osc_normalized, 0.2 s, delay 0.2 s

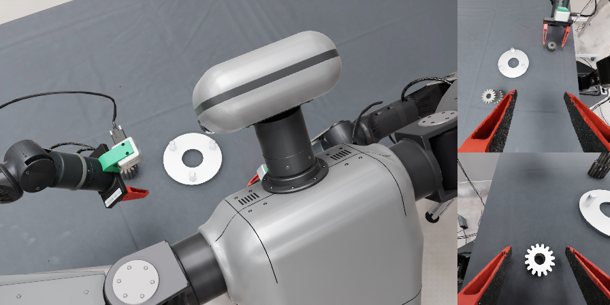R 205 -58 41, 9 78 -62, 99 -11 1, 72. L 273 183 228, 0 -64 -77, -100 0 0, 61. Camera -226 235 1188, 43 -21 -88, -44 -90 0

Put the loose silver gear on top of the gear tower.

[0.006, -0.003, -0.058, -0.005, 0.002, -0.001, -0.16, 0.000, 0.000, 0.000, 0.000, 0.000, 0.000, -0.25]
